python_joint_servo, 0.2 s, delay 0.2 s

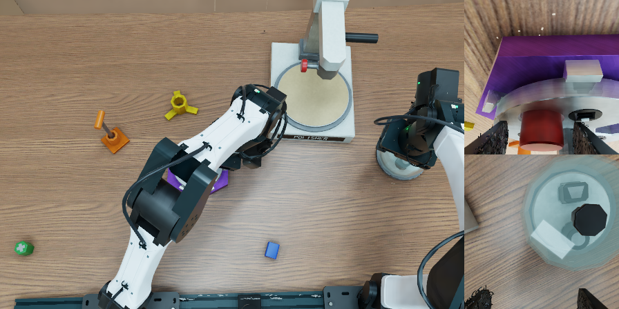R joints -9 89 67 -57 3 16, 304 -315 122, 17 -8 -98, -45 -89 0, 54. L joints -38 130 100 -77 -25 54, 330 83 47, 5 50 -87, -100 9 0, 42. Camera 26 45 903, 33 -1 -94, -3 -100 1
right.servo_j([-0.160, 1.561, 1.174, -0.999, 0.048, 0.280])
right.gripper.move(0.054)
left.servo_j([-0.657, 2.264, 1.740, -1.351, -0.436, 0.937])
left.gripper.move(0.042)

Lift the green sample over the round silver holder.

right.servo_j([0.201, 1.483, 1.052, -1.141, 0.016, 0.647])
left.servo_j([-0.674, 2.206, 1.944, -1.548, -0.351, 0.814])
left.gripper.move(0.043)
